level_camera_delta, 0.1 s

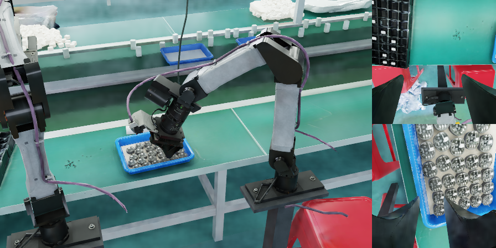R -62 746 984, -45 89 10, -21 -21 95, 36. L -442 491 943, -15 88 45, 96 2 27, 87. Camera 808, 0 55 83, 100 1 0

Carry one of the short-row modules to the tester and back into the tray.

R435477535492515506506 L500500500
